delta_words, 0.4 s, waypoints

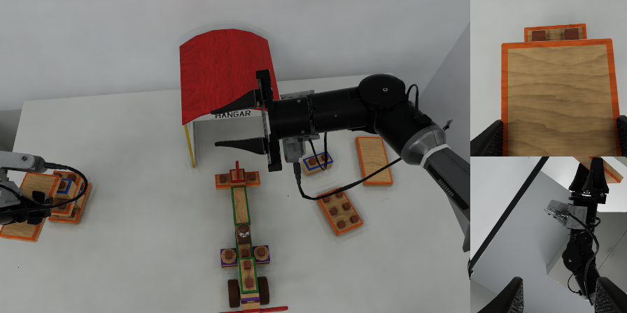R -17 447 313, -98 21 -2, 14 56 -81, 44. L -375 625 271, 3 87 50, 99 3 -12, 63. Camera 772, 0 86 51, 100 0 0

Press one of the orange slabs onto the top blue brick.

R right 0 tipright 1 open 1 L right 2 down 8 near 1 tipnear 1 tipright 1 close 41
